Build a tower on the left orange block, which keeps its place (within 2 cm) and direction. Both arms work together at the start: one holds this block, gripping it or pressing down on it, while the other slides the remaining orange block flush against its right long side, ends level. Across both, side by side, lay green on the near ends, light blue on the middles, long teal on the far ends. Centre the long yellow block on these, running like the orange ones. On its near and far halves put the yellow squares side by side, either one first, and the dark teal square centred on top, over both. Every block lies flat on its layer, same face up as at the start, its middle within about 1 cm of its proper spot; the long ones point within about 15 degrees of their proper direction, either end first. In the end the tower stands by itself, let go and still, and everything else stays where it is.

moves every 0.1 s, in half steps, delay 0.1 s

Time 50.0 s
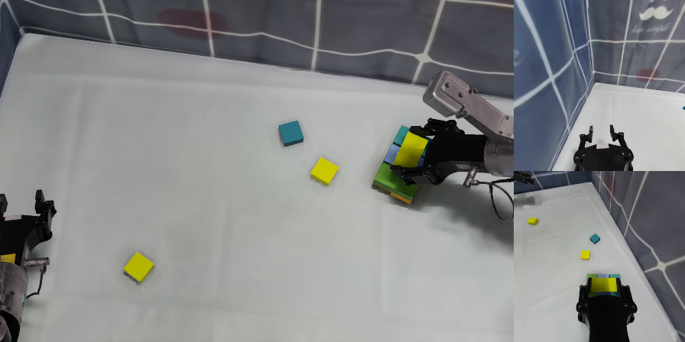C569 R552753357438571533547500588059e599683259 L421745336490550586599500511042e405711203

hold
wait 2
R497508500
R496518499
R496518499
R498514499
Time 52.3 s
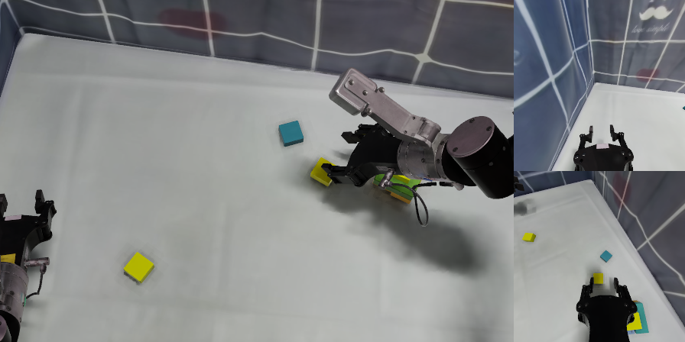C569 R525753356445576534552499585048e594686262 L421745336490550586599500511042e405711203

R491524498e487518498
R498508499e495512496
hold
hold
hold
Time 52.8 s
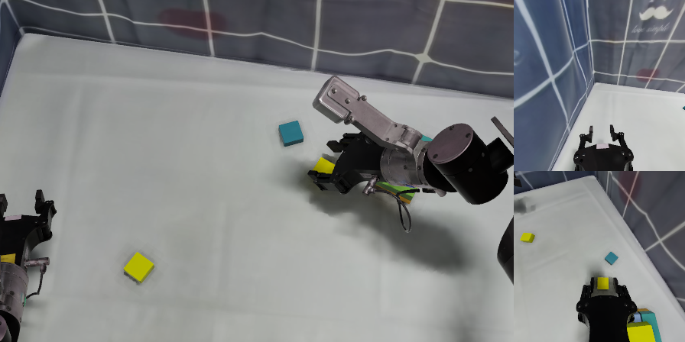C569 R522757355445577534552500585046e590689262 L421745336490550586599500511042e405711203

hold
R497512500500502500500
R496526499
R497532498
R501530498
R503520500
R503512500
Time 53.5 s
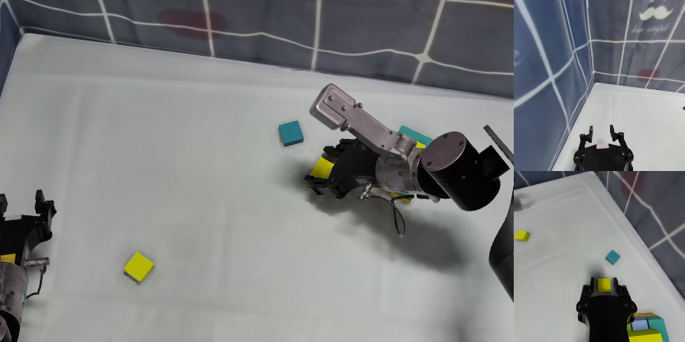C569 R522762355445576534553501585046e589690262 L421745336490550586599500511042e405711203

R502506501501500498474
R501504498501500498474
R501502498500500500483
R501502498500500500492
R503502500500500500492
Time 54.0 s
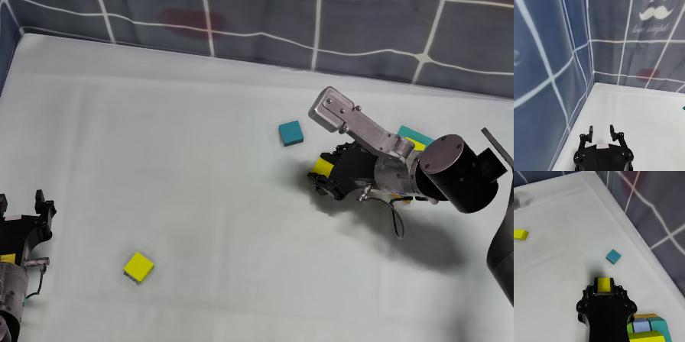C569 R522763355445576534553500585029e589690262 L421745336490550586599500511042e405711203

R503500500500500500492
R503482500
R503464500
R505436504
R510422503
R553424503503494500490
R591434499503490500490
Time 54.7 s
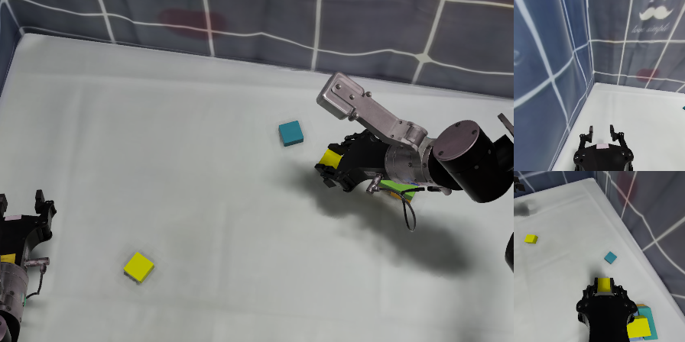C569 R525751354445577533552501585029e593687261 L421745336490550586599500511042e405711203

R616468499501492498490
R610494497501492498490
R580518500
R552524501500498500490
R518516499
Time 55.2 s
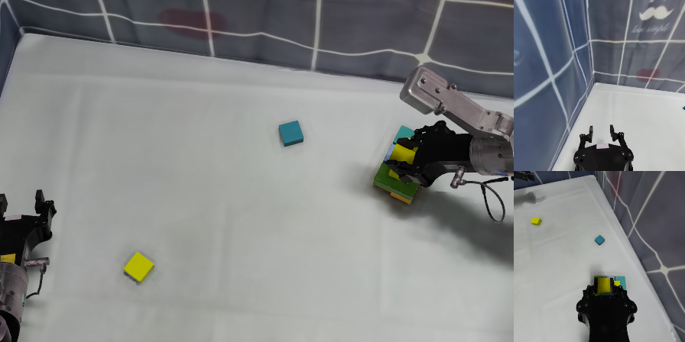C569 R548747354443576530546500589029e602680258 L421745336490550586599500511042e405711203

R506508499
R496500499
R496500499
R496500499
R496500499
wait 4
R498510499
R498520499
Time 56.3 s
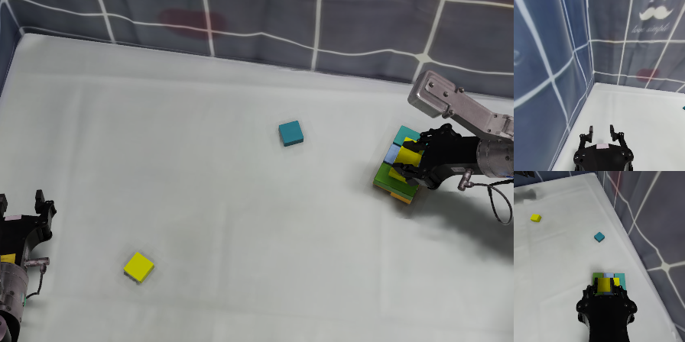C569 R549749353442576529545500589029e602681258 L421745336490550586599500511042e405711203

R500518500
R502512501
R503504502501502498515
R503502502501502498515
R504500501500500500511
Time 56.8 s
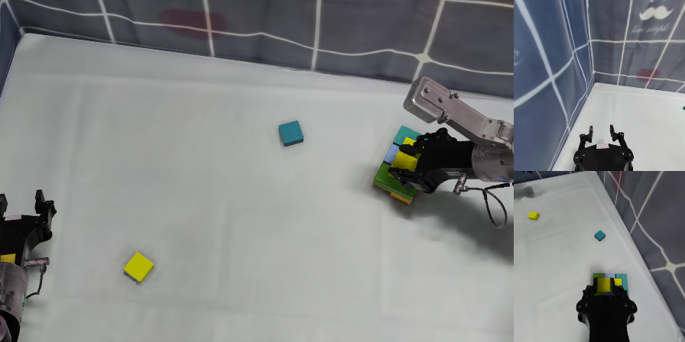C569 R548752353443576529545500589040e601682258 L421745336490550586599500511042e405711203

R504500501
R504500501
hold
hold
R502480501
R502462501
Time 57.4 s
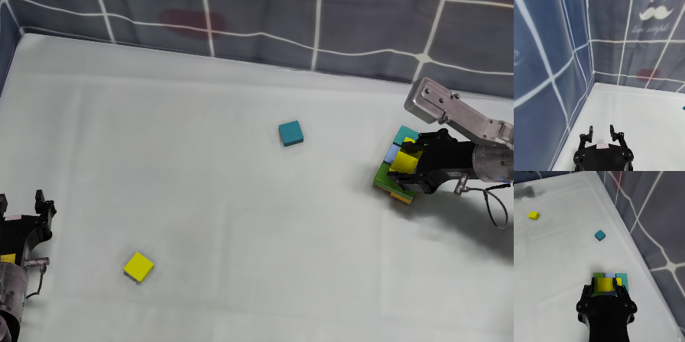C569 R549752353443577529545500589042e601682258 L421745336490550586599500511042e405711203

R478454493
R452454484502502501500
R413472469502504504500
R388490459502504504500
R373504447501502506500
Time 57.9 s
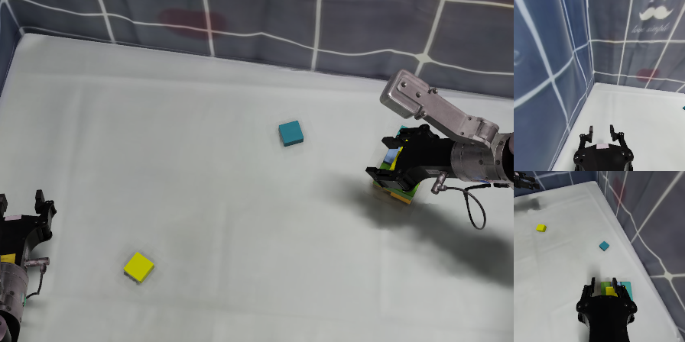C569 R537743350444576532549499587042e603682255 L421745336490550586599500511042e405711203

R370504447501502506500
R368508446501504506500
R367506447501504506500e451564495
R365508443501502506500e440568497
R365506446501504506500
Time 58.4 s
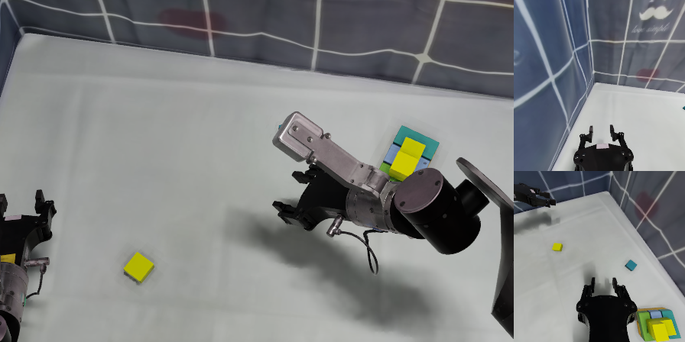C569 R506745338444574537553498585042e595694254 L421745336490550586599500511042e405711203

R365506446500504507500
R365506446500502507500
R368508446498502506500
R368508446501504506500
R385524453501504506500
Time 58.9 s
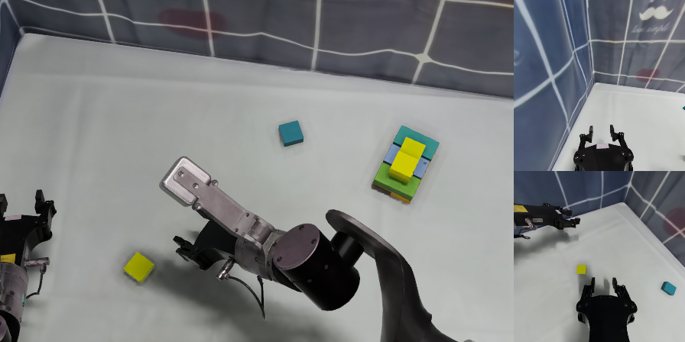C569 R471747326444571542558498581042e574708253 L421745336490550586599500511042e405711203

R401542455
R442550474497502500500
R469546484
R492530494e501496506
R498512496e508492509
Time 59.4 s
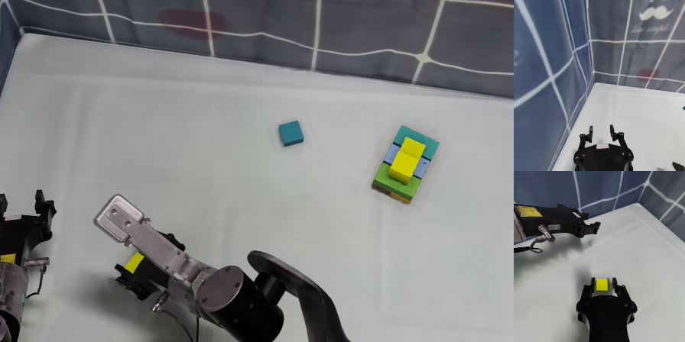C569 R457756319443571542559500581042e562713250 L421745336490550586599500511042e405711203

R502502504
hold
hold
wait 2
R500514500
R500526500502498501500
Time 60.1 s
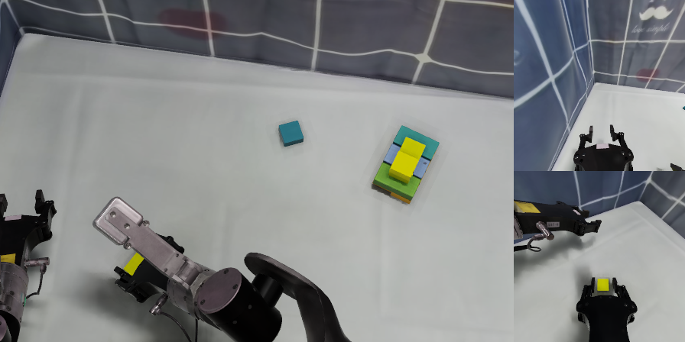C569 R457757320443571542559500581042e563713251 L421745336490550586599500511042e405711203

R501532498
R504532498
R504522498
R502514497
R501506498498500499478
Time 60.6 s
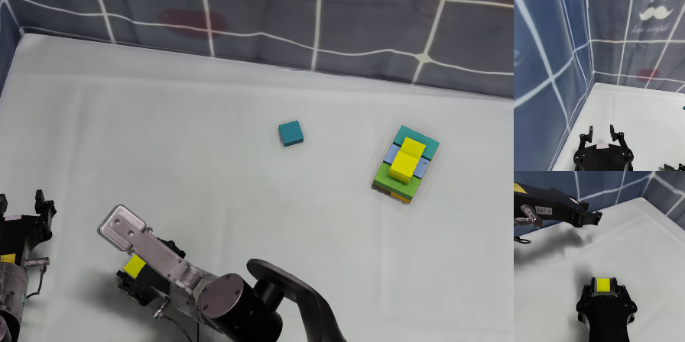C569 R457762320442570542558499581042e563713251 L421745336490550586599500511042e405711203

R501504498498500499478e506494509
R498500499499500502485e506494509
R503500502500500500492
R504502501500500500492
R503502500500500500492
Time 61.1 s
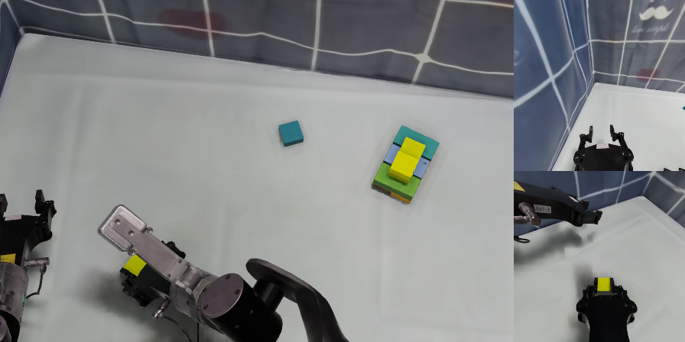C569 R457763319442570541558500581029e563712252 L421745336490550586599500511042e405711203

R500500500
hold
hold
hold
R500480500
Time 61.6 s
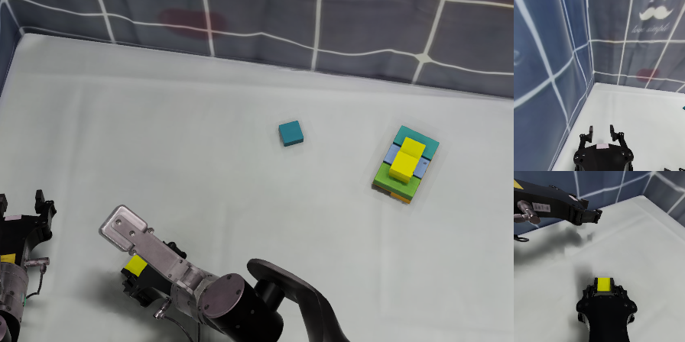C569 R457763319442571541558500581029e564712252 L421745336490550586599500511042e405711203

R500460500
R508432506502504501490
R517416510502508501490
R557420531502524501490
R595432547502540501490e520516470
